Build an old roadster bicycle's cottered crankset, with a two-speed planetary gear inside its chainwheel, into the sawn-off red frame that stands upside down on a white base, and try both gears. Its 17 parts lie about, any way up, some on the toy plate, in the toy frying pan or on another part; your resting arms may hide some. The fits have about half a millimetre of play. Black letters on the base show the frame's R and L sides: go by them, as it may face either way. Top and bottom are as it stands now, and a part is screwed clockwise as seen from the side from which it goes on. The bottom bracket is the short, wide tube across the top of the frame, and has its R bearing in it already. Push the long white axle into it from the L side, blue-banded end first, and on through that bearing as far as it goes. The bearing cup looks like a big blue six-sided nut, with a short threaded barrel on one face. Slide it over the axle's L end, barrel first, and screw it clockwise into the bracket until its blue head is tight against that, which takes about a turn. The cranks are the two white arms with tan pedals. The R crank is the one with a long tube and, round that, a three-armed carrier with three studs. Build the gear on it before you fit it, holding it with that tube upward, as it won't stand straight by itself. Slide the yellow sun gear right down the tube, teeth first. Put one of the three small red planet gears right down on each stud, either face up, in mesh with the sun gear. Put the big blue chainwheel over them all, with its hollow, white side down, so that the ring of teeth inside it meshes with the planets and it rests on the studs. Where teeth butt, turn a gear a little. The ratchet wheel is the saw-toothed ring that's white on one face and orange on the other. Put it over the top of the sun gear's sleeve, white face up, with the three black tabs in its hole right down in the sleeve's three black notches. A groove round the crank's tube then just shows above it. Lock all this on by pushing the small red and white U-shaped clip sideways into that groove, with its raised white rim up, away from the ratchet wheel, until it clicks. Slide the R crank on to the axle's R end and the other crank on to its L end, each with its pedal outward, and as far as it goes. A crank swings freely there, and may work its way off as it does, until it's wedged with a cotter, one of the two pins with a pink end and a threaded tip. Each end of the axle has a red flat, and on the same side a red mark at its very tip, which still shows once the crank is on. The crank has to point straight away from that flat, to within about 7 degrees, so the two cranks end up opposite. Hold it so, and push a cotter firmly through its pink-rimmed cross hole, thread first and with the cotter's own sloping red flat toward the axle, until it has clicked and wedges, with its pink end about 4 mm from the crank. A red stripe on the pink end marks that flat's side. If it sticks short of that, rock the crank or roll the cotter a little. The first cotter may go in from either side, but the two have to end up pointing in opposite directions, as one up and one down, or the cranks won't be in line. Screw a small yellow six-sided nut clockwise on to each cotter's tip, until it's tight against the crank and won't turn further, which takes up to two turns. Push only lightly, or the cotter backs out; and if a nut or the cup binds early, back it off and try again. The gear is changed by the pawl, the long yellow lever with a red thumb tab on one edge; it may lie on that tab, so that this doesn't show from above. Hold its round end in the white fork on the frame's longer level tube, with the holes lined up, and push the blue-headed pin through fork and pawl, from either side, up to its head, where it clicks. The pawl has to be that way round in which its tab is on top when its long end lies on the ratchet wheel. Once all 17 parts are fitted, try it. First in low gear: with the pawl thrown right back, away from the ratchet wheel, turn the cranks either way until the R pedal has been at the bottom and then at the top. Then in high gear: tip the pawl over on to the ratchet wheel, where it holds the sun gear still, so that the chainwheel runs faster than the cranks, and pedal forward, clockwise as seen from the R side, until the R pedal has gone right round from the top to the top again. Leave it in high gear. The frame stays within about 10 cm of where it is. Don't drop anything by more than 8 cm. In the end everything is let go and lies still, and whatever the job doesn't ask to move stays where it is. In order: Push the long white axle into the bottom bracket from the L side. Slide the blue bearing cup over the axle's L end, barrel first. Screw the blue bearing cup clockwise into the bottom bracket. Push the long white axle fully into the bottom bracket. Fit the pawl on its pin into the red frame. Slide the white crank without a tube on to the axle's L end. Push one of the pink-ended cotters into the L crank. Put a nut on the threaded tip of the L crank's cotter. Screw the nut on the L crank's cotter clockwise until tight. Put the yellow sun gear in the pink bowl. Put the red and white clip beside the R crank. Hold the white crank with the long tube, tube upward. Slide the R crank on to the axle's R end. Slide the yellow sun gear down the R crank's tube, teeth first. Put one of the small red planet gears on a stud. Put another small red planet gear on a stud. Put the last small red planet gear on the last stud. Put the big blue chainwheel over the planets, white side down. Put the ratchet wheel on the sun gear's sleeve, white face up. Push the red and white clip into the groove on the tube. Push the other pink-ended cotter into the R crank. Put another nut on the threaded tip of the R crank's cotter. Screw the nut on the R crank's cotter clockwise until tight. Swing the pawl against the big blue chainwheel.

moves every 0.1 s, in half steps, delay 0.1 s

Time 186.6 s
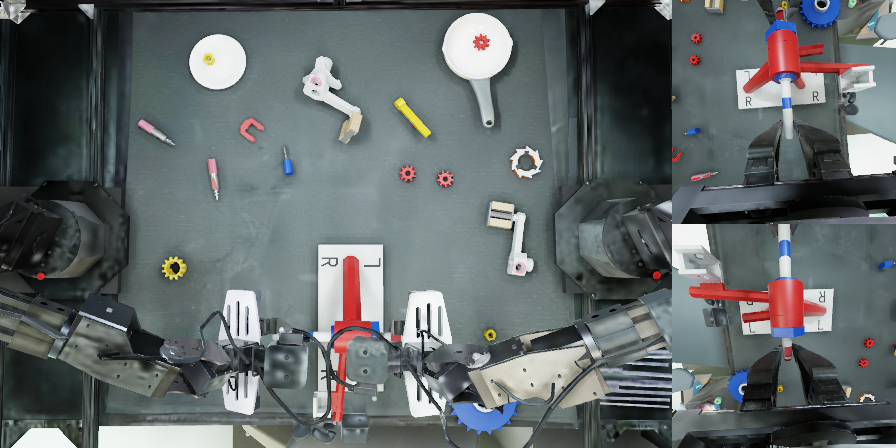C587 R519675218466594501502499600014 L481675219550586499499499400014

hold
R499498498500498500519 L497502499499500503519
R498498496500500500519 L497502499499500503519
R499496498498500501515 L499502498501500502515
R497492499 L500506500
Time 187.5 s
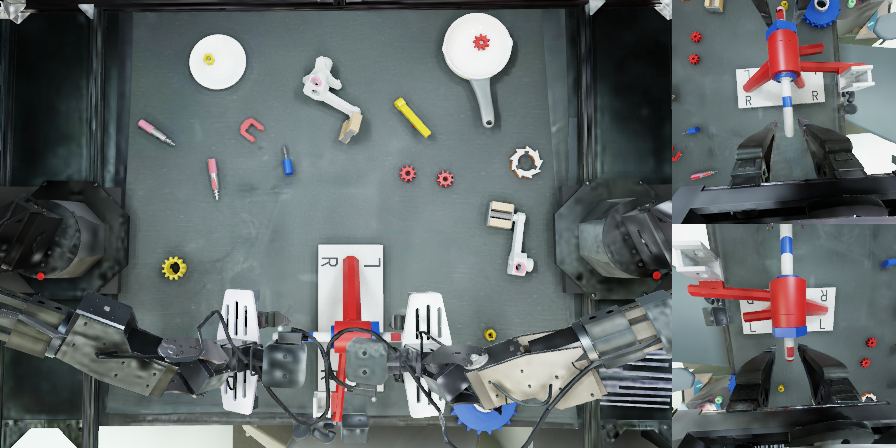C587 R519675218467594501502499600031 L481675219550587499499499400031

R500494500
hold
hold
hold
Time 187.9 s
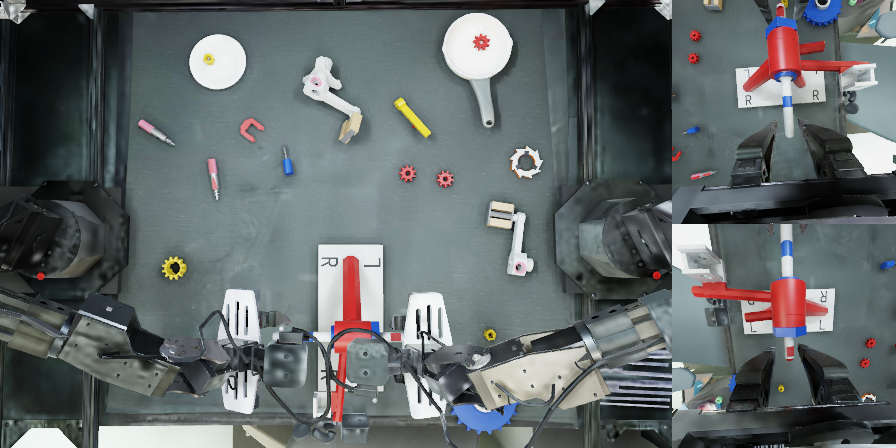C587 R519675218466594501502500600031 L481676219550587499499499400031

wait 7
R510476502 L487476500
R519450502 L473450500
R528454533498510496500 L471442526497478499500
R532468564499520494500 L474446547496456500500
R531504597497530490500 L488474569496440502500
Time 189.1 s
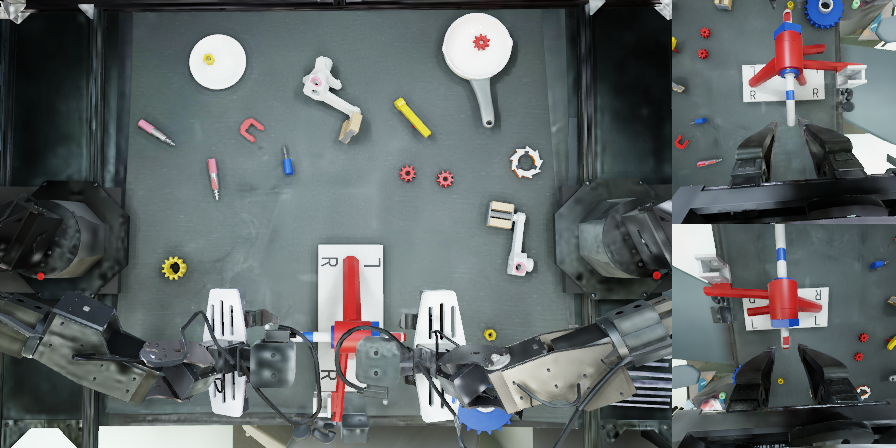C587 R522667220466594501504501600031 L477669221549587502507499400031

R528534618498536487500 L498496581499432503500
R528550622496538487500 L505512589502430504500
R527550621496538487500 L506522591504428503500
R525550617496538487500 L505532589508428503500
